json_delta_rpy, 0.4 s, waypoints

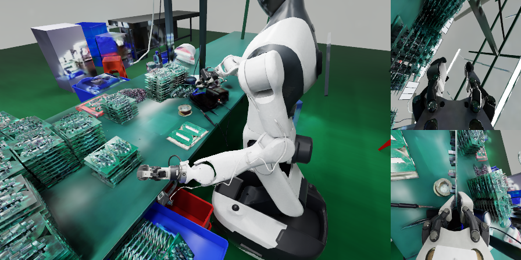R 438 -86 198, 69 51 -51, 72 -39 58, 4. L 291 585 142, 73 65 20, -59 46 66, 40. Camera -118 861 703, 40 -67 -62, -86 -51 0

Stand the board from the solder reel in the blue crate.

{"right": {"position": {"x": -9.1, "y": 4.1, "z": 7.5}, "rotation": {"roll": 5.1, "pitch": 7.7, "yaw": 1.8}, "grip": 0.00}, "left": {"position": {"x": 13.7, "y": -37.5, "z": 20.2}, "rotation": {"roll": 8.1, "pitch": -1.2, "yaw": -8.9}}}
